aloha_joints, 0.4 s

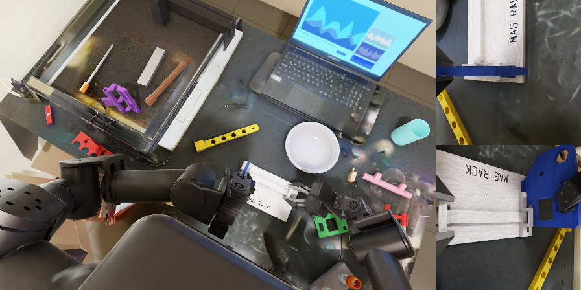R joints -21 -43 54 -77 -8 -5 54, 356 -145 29, -5 71 -71, 100 7 0, 35. L joints -12 23 -57 -114 -98 -28 -84, 318 17 102, 49 2 -87, -5 100 0, 8. Camera 166 16 899, 24 13 -96, 49 -87 0
[-0.206, 0.402, -0.989, -1.989, -1.703, -0.483, -1.471, 0.08, -0.367, -0.757, 0.937, -1.338, -0.136, -0.083, 0.949, 0.33]

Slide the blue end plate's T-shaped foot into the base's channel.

[-0.225, 0.396, -0.979, -1.967, -1.690, -0.492, -1.460, 0.00, -0.367, -0.757, 0.936, -1.338, -0.136, -0.083, 0.949, 0.00]
